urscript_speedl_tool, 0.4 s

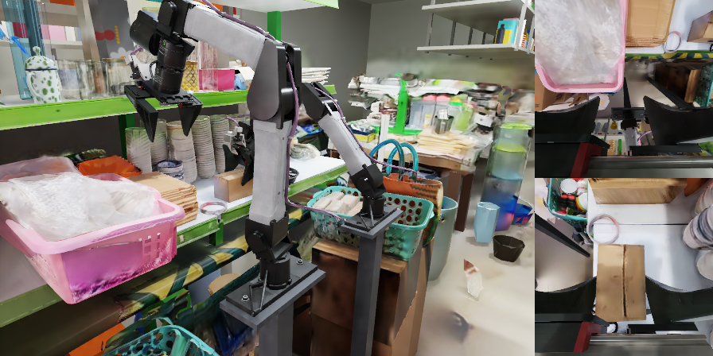R -116 366 1191, -59 56 -57, -73 -7 68, 87. L -223 134 787, -34 89 30, 65 -1 76, 87. Camera 434, 0 29 96, 100 0 0

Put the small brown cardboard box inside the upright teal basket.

speedl(in_tool([-0.007, 0.000, 0.012, 0.04, -0.02, 0.05]), a=5) # right
rq_move(0) # right
speedl(in_tool([0.000, 0.000, 0.000, 0.00, 0.00, 0.00]), a=5) # left
rq_move(0) # left
